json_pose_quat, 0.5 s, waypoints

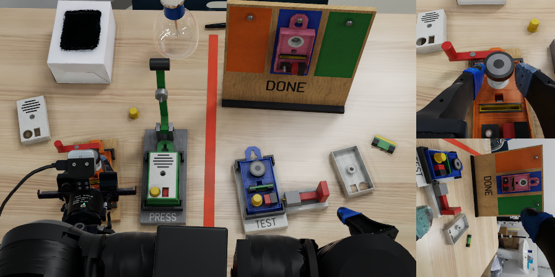R 129 -192 186, 82 46 -34, 42 -10 90, 91. L 291 213 70, 90 10 -43, 9 -99 -6, 32. Camera -99 -8 1012, 42 1 -91, 2 -100 0
{"right": {"position": [0.129, -0.192, 0.186], "rotation": [0.216, 0.514, 0.635, 0.534], "gripper": 0.091}, "left": {"position": [0.291, 0.213, 0.070], "rotation": [0.048, -0.846, -0.021, -0.531], "gripper": 0.032}}

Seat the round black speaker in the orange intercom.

{"left": {"position": [0.289, 0.214, 0.061], "rotation": [0.052, -0.843, -0.018, -0.535], "gripper": 0.000}}
